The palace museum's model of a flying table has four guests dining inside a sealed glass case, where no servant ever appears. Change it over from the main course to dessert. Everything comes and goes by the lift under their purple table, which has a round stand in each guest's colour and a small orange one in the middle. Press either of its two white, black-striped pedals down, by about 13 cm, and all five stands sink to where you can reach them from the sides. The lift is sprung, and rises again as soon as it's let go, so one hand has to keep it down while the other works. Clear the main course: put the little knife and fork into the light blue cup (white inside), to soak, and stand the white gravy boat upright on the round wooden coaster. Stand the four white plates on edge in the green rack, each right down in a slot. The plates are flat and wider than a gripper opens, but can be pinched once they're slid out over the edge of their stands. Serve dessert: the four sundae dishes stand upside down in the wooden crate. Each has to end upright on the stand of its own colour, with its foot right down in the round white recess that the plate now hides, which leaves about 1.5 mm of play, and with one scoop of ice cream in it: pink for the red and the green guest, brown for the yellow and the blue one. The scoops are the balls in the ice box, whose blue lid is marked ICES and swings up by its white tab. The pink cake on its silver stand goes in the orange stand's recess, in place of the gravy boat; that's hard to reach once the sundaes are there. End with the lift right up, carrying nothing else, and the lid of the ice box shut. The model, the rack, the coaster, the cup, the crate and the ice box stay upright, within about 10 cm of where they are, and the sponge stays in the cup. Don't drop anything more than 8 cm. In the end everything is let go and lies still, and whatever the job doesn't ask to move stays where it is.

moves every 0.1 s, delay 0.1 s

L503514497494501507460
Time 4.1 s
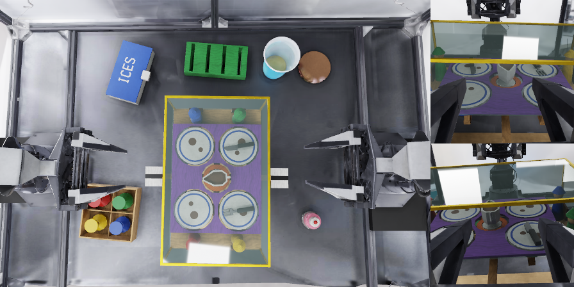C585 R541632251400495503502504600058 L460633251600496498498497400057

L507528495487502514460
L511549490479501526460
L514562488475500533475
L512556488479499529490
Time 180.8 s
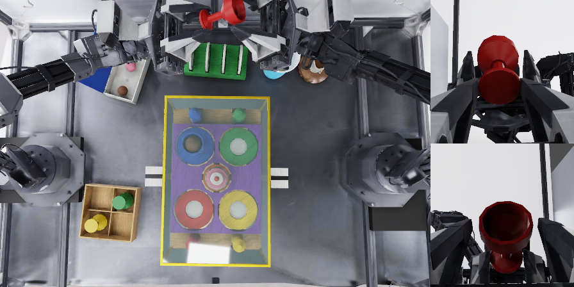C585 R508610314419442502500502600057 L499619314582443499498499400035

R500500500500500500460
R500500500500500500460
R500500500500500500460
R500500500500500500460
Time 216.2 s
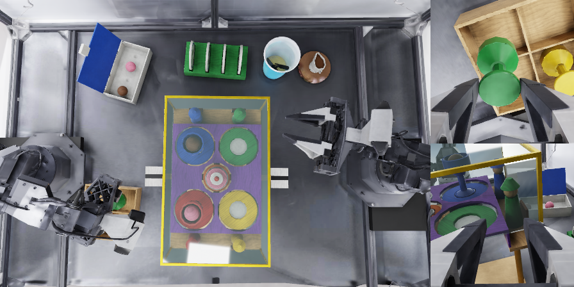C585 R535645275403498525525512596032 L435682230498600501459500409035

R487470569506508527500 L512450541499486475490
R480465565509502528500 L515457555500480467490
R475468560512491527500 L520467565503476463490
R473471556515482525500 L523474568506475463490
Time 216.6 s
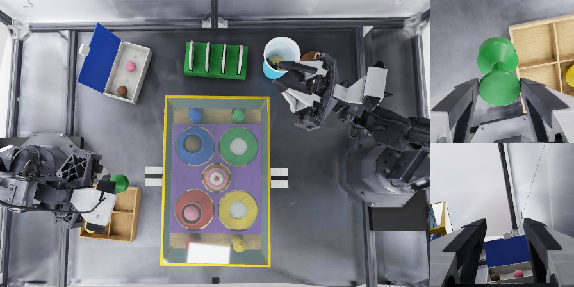C585 R528635299412465532528514595032 L439666245529596502477509403035

R474476544514480518500 L527478569508476464490
R476479532513481512500 L530479568509477464490
R477480514508488506500 L532476567510480465490
R480480504504495502500 L533474566512483465490
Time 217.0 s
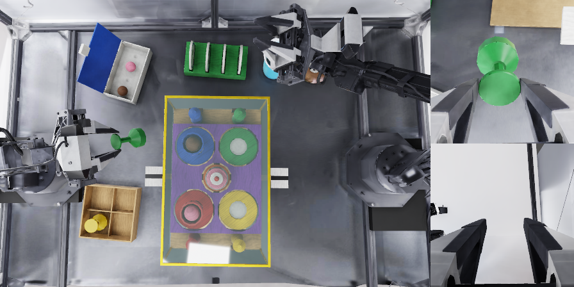C585 R518627314417444506504503600032 L449659269564573524513520403035

R489485500 L536469563511488465490
R495491498 L538466559511492465490
R501494499 L541460555509496463490
R503494500 L543457549508501462490
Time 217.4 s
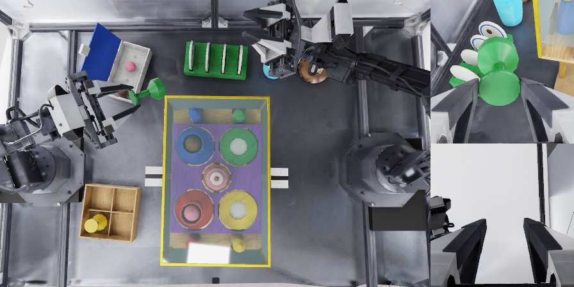C585 R514624315417444502501501600032 L461649292582537543537521410035

R503495500 L548454540507509462490
R503495500 L552447537506513461490
R503495499 L555446532504519460490
R502495499 L557447530503522459490
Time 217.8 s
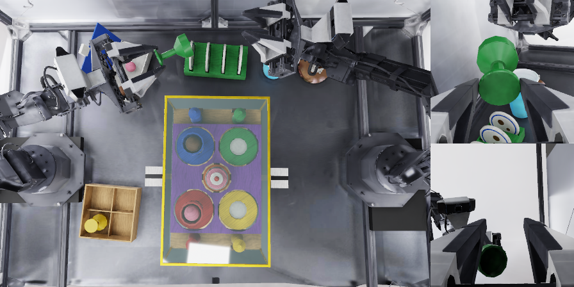C585 R514624315417444502502501600032 L478636307593496536537509407035

R502495499 L556455521503525461490
R502497499 L555461514502527463490
L543471505502523472490
L531478499503518479490
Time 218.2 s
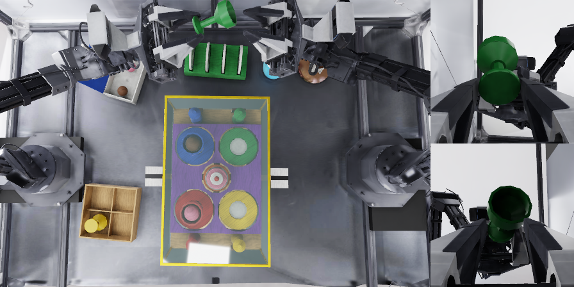C585 R514623315418443502502501600032 L497624315589455510510498401035

L517483494502510488490
L508486493502505493490
L503487494501503496490
L502487495501502497490
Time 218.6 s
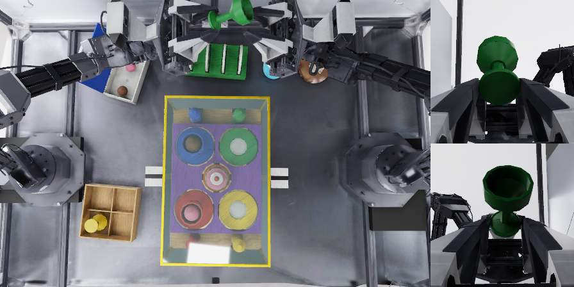C585 R514623315418443502502501600032 L503622315584445500499498400035

L502488495501501497490
L501487495501501497490
L501488496501501497490
L500491497
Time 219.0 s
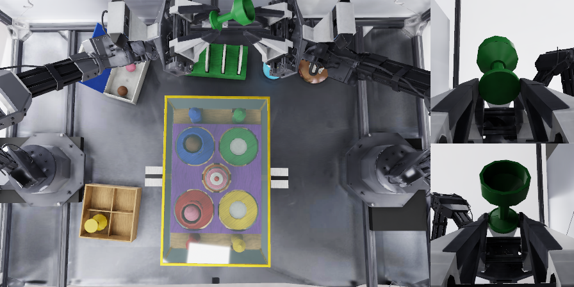C585 R514623315418443502502501600032 L503621315583444499498499400035

L499494498
L499495499
L499496499
L499496499
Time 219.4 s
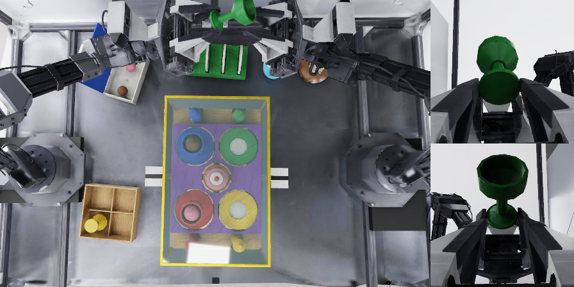C585 R514623315418443502502501600032 L504620314582443499498499400035

L499498499
hold
hold
hold
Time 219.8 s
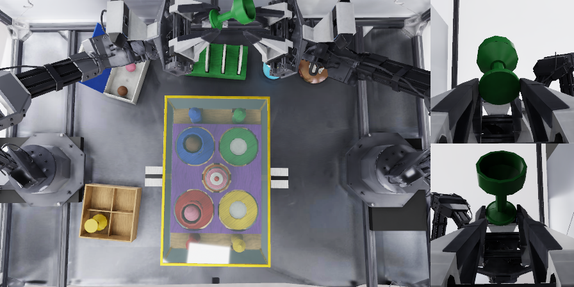C585 R514623315418443502502501600032 L503619314582443499498499400035

hold
R491493499499499500500
R482486497499498501500
R478482497499497501500
R479481496
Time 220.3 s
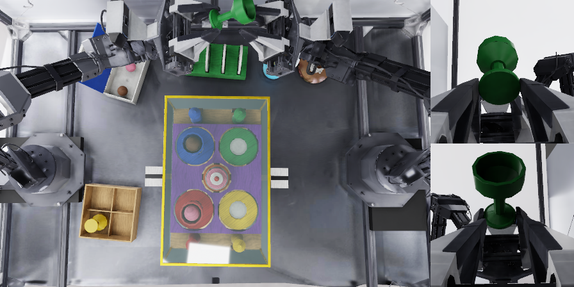C585 R511621315417444502501503600032 L503619314582443499498499400035

R481484499
R482485500
R488490500
R493495500
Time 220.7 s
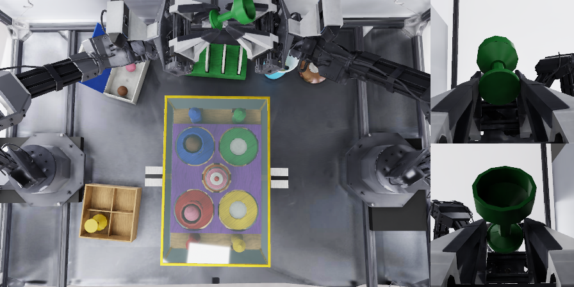C585 R505616314418443501499503600032 L503619314582443499498499400035

R496498501
R497499501
R497499501
R497499501
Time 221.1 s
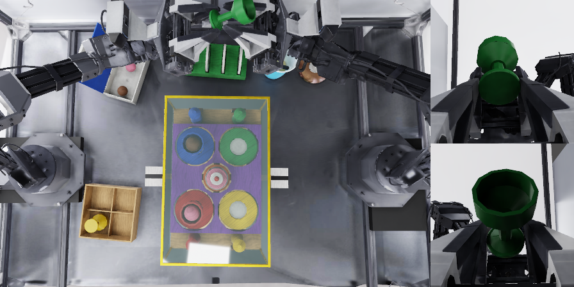C585 R505615314418443501500503600032 L503619314582443499498499400035

R497500501
R498501501
R499502501
hold
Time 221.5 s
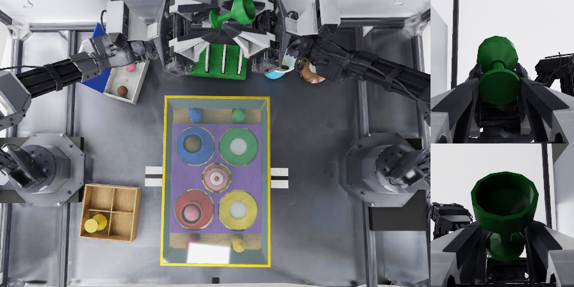C585 R504615314418443501499503600032 L503619314582443499498499400035

hold
hold
hold
R500500501500500500468
R501499500500500500468
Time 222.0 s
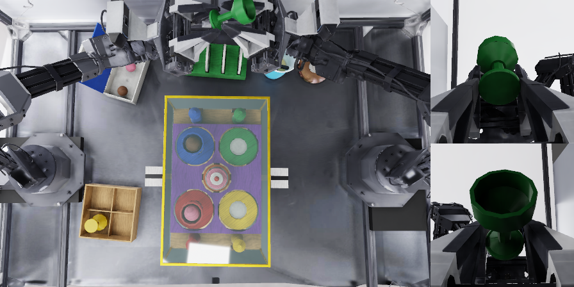C585 R504615314418443501499503600026 L503619314582443499498499400035

R501500500500500500482
R500500500500500500490
R500500500500500500490
R500500500500500500490
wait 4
L500501500500500501518
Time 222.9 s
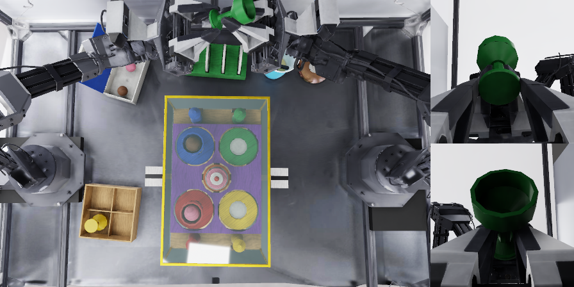C585 R504615314418443501499503600011 L503619314582443499498499400035

L500500500500500500518
L500500501500500500513
hold
hold
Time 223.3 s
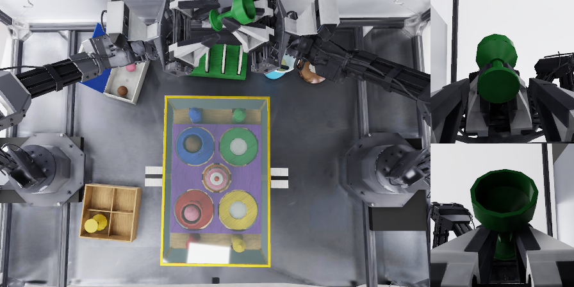C585 R504615314418443501499503600011 L503619314582443499498499400051

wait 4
R506504500 L491505500
R512508500 L481513500
R515511500 L472522504496495506492
R516511501 L468526508493490513492
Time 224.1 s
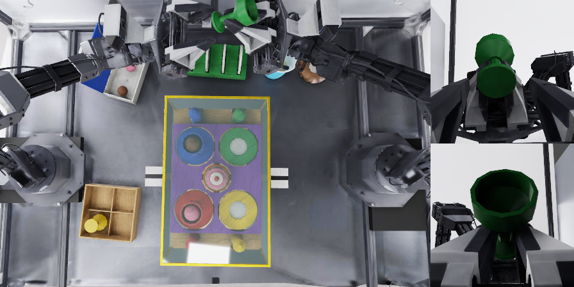C585 R506616314418443500498503600011 L500622313583444499497498400050

R511507500 L471531510488483523491
R506504500 L474536513483478530495
R503501499 L473544514480476534500
R503501499 L470549514479476535500
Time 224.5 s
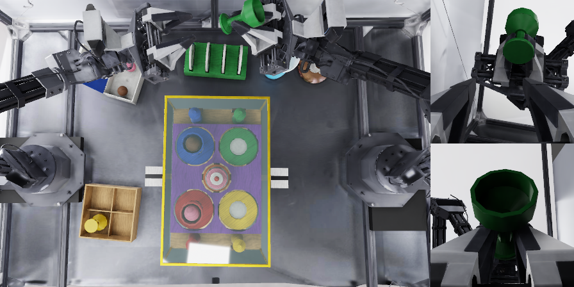C585 R508619314418443501498504600011 L490632318592470524520486403040

R503501499 L467553512477477535500
R503501499 L465556510476478535500
R503499500 L462555508474479535500
R502497500 L460555506473479536500
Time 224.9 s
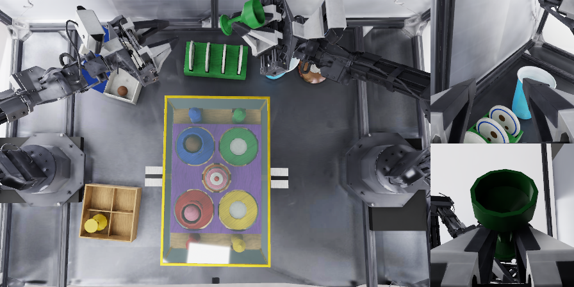C585 R509619314418443501499504600011 L478648323584518551554478419040

R501498499 L460548504474480536500
L461542502474482535500
L463538499471483533500
L464537497470484533500
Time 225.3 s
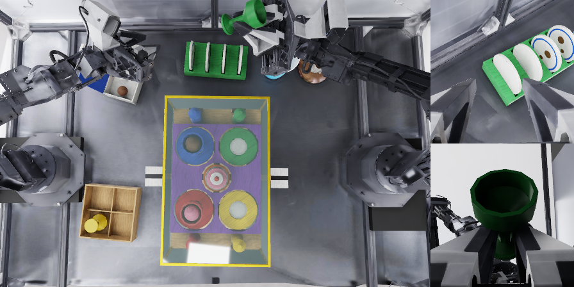C585 R509619314418443501499503600011 L463664324552566555580484443040

L464539497469485534500
L463537498468485534500
L462538502469485532500
L462541504469485530500
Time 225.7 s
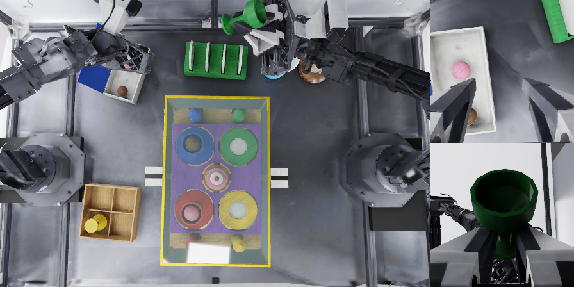C585 R509619314418443501499503600011 L451675322511595530593502462040

L471544504477490521500
L478546504486494513500
L487540503494498507500
L491535502497499504500
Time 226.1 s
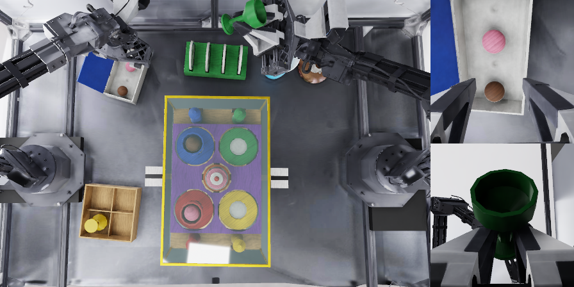C585 R509619314418443501499503600011 L442689324486599507595515471040

L492524500498500503500
L493515500498500503500
L494509499498500503500
L494508499498500503500
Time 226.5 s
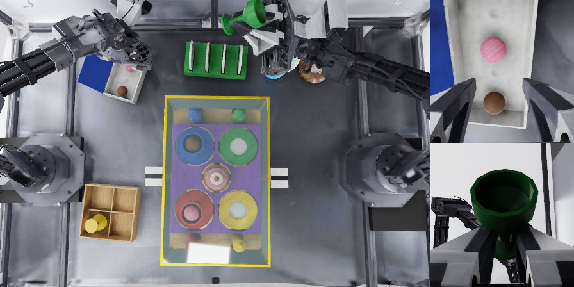C585 R509619314418443501499503600011 L442694324486599506594515471040

L494507500
L494507499
L495505499
L496504499
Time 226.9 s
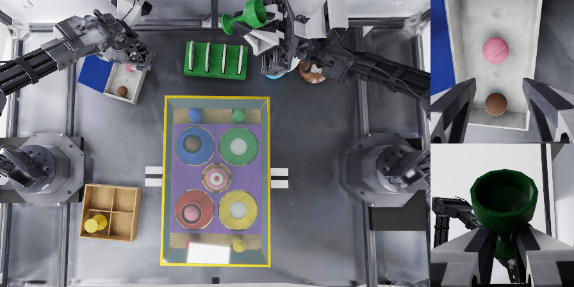C585 R509619314418443501499503600011 L441695324484599505594516471040

L498502500
hold
hold
hold
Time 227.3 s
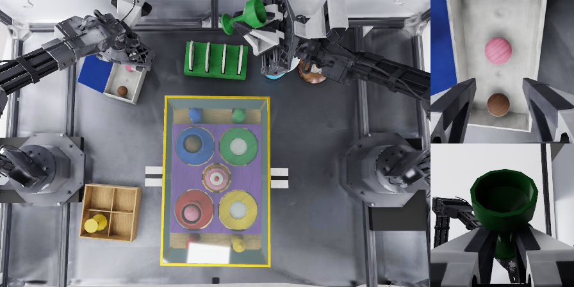C585 R509619314418443501499503600011 L440696324483599504594517471040

hold
L500509503
L499517507
L498521508
L498521507
L498520504
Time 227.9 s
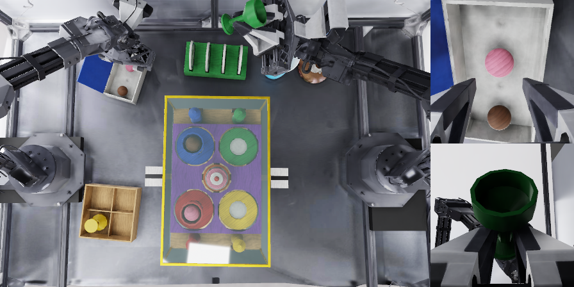C585 R509619314418443501499503600011 L440701326483598504594518471040

L498519503
L498517502
L498516502
L499509501
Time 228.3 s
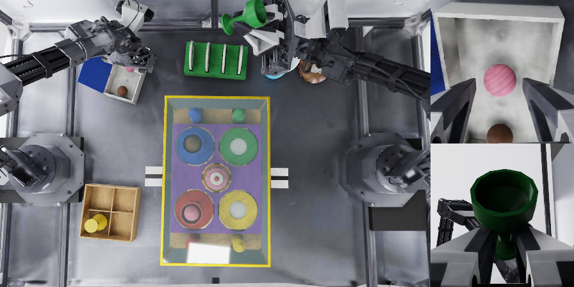C585 R509619314418443501499503600011 L439708327483598504594518471040

L500504501
L500501500501500499493
L500500500501500499493
L501499501501500499486
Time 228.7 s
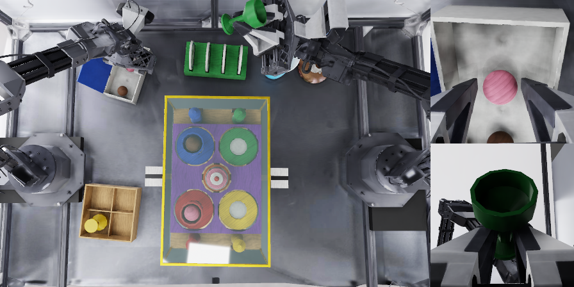C585 R509619314418443501499503600011 L438710327483598504594517471036

L501498501501499499486
L501498501500500500486
L501498501500500500486
L501498501501500499493
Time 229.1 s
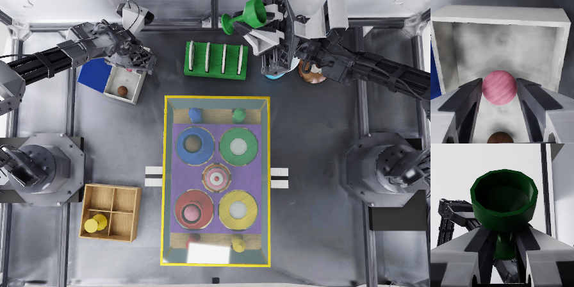C585 R509619314418443501499503600011 L438710327483598504594517471028

L502498501501500499493
L501499501500500500493
hold
hold
L501498501
L501498501
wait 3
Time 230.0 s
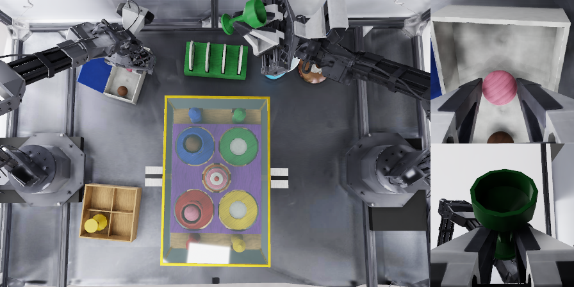C585 R509619314418443501499503600011 L438710327483598504594517471028

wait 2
R497515501500500492490 L502490499
R494527502501500485490 L504479499
R490549503500505473490 L506465499
R487564503500508464490 L509457498
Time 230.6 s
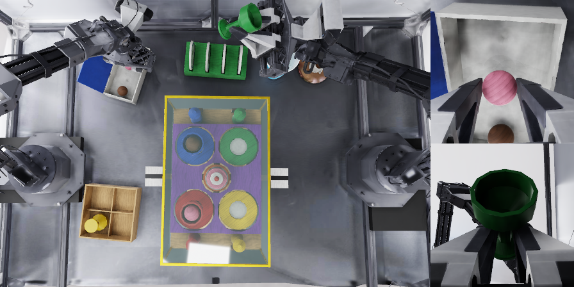C585 R507625314412453501500502600011 L438706327483598504594517472028

R485573502499511459490 L516444495506504497490
R486576501498512457490 L522434492512507495490
R487573499497510460490 L530443489524514488490
R488569497496507462490 L533457487533519483490
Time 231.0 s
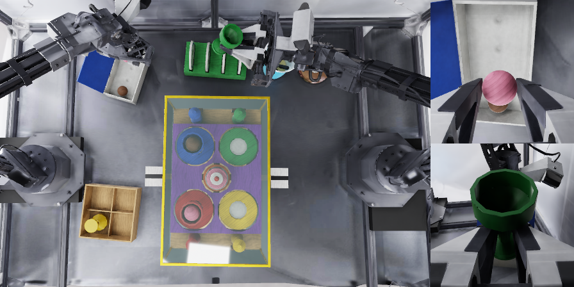C585 R502650316401500514514501599011 L443686326488598514594516469028

R491553498496504472490 L533470488536523478490
R492535501498502480490 L531475490535526475490
R494519502500501490490 L529475490532528473490
R496510502500500495490 L530474488529530472490
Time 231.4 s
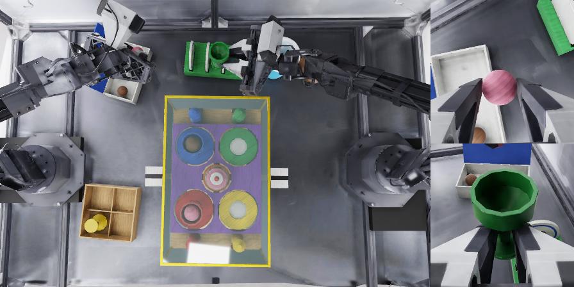C585 R500667315407532519520501598011 L455673323525582552587506450028

R496503501 L534471481525534473490
R496502501 L535470477521537474490
R496502501 L531470477516537477490
R496502501 L520483481508528486490
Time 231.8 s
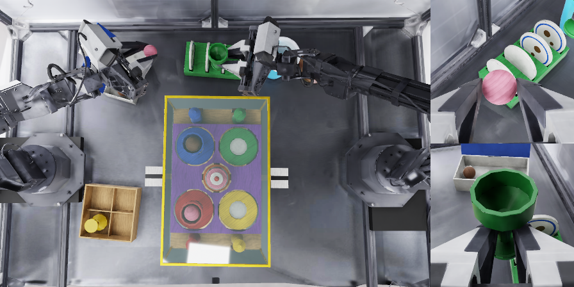C585 R500668315408535519520500598011 L467659318571546554562498421028

R497501500 L519484477507533489490
L527485481506533491490
L535484488503531492490
L535493497501519496490
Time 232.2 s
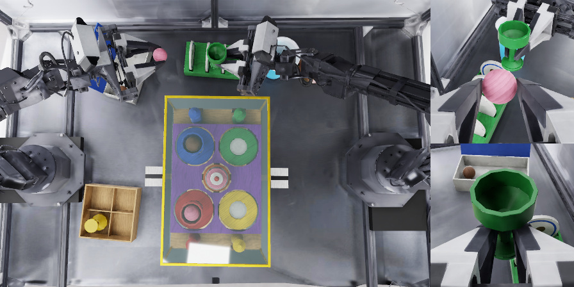C585 R499668315408535518520500598011 L475650311592528526528500404028

L533501501499509499490
L522505502498503500490
L513506499
L506506500
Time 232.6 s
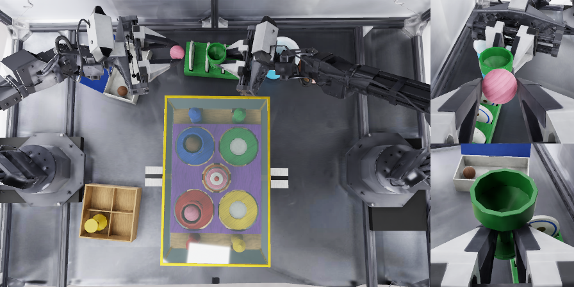C585 R499668315408535518520500598011 L483648311595526516516501401028

L504506501
L504506501
L504506501
L503504500
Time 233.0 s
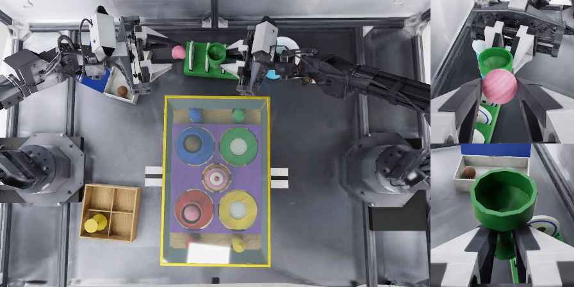C585 R499668315408535518520500598011 L484648311595526515516500401028

L502502499
L501501499
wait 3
L510501502
L520502504
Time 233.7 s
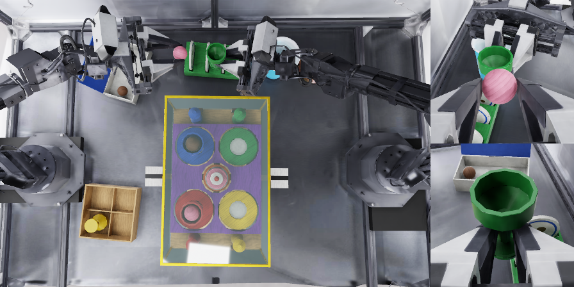C585 R499668315408535518520500598011 L485649312595526515516499401028

L528502506
L532502507
L530501508
L528501508
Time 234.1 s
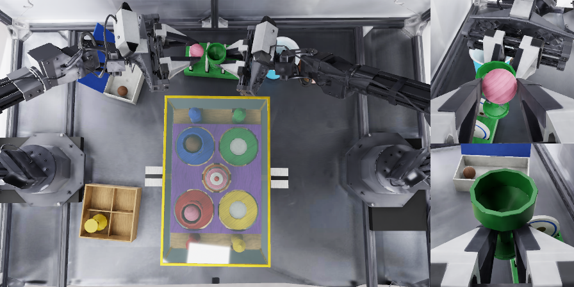C585 R499668315408535518520500598011 L494650313595526514515498401028

L524501507
L521503506
L513506503
L507509502
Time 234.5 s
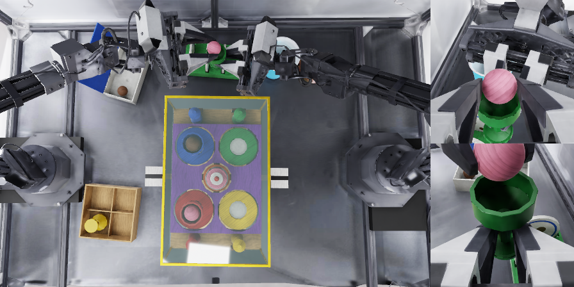C585 R499668315408535518520500598011 L503652315595527514515498401028

L503505501
hold
hold
L499498500
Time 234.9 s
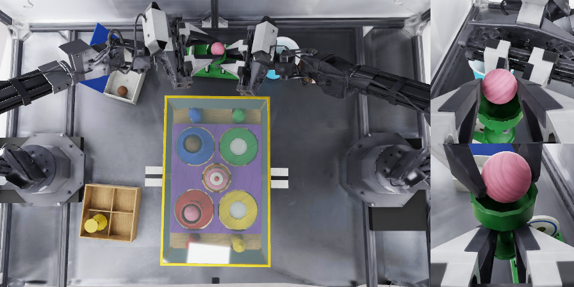C585 R499668315408535518520500598011 L504655316595527515516498401028

L499497499
L499498499
L499498499
L499498499
L499498499
L499498499
L499498499
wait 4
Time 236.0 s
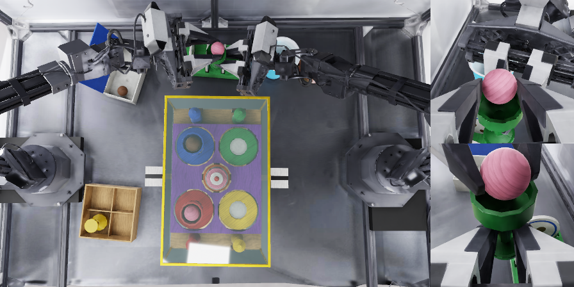C585 R499668315408535518520500598011 L504654315595526515516499401028

hold
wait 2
L500501501500500500514
L501500500500500500511
L500500501500500500507
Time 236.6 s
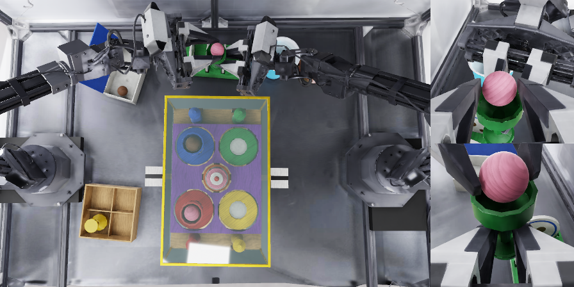C585 R499668315408535518520500598011 L504654315595526515516499401035

L500500501
L500500501
hold
L493495499
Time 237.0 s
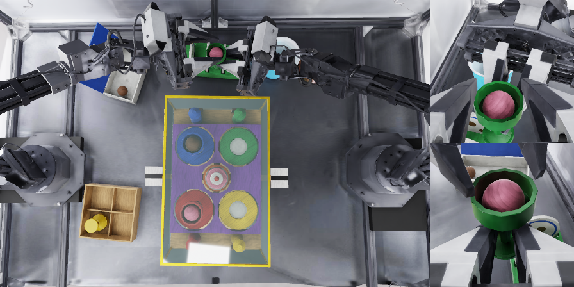C585 R499668315408535518520500598011 L504654315595526515515499401038

L485490498
L467489495
L451493495
L441503486500492503493
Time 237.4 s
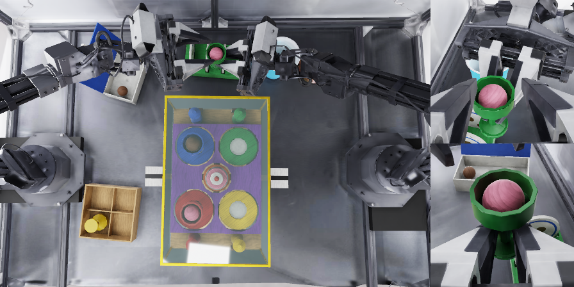C585 R499668315408535518520500598011 L497651313596526514514499401038

L438512476499487505493
L443523460496483508486
L448531451493482509486
L464532439488488509486
